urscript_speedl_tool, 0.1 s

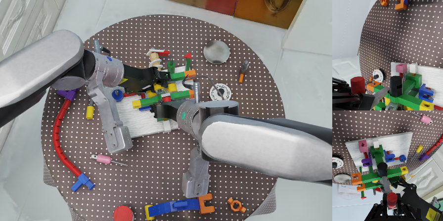R 3 866 305, -30 84 45, -95 -23 -20, 16. L -18 925 370, 61 78 13, -77 62 -16, 21. Camera 1075, 0 95 32, 100 0 0

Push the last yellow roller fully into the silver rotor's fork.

speedl(in_tool([0.000, 0.000, 0.000, 0.00, 0.00, 0.00]), a=5) # right
rq_move(255) # right
speedl(in_tool([0.001, 0.042, 0.000, 0.77, -0.01, 0.03]), a=5) # left
rq_move(255) # left
